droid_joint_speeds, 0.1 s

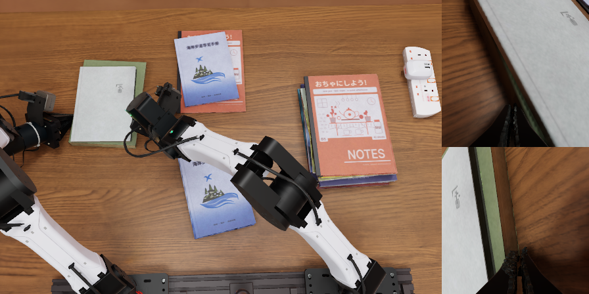R joints 51 142 104 -11 6 71, 413 220 23, 52 46 -72, -19 -76 -63, 0. L joints 38 131 81 -29 54 54, 419 410 14, 59 -57 -58, -47 -82 32, 0. Camera 32 35 897, 32 -1 -95, -3 -100 0

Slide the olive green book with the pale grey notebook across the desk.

[0.08, -0.22, -0.38, 0.14, -0.01, -0.03, 1.00, 0.12, -0.31, -0.59, 0.35, -0.01, -0.03, 1.00]
